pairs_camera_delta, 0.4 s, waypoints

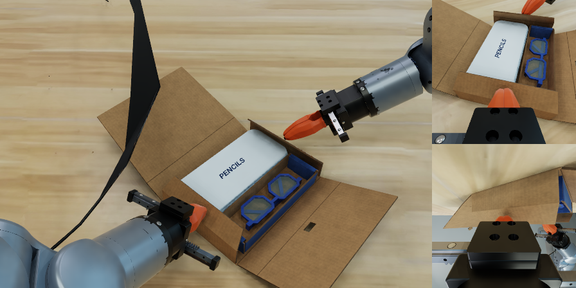R 126 -17 658, -86 43 26, 15 71 -68, 0. L -24 95 551, 41 -13 90, 87 36 -35, 0. Camera 521, -1 -69 -72

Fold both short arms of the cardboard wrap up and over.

R: position x=-5 y=+9 z=+1 rotation rx=-0.1 ry=+0.0 rz=-0.3 | L: position x=+5 y=+1 z=+10 rotation rx=+0.0 ry=+0.0 rz=-0.2
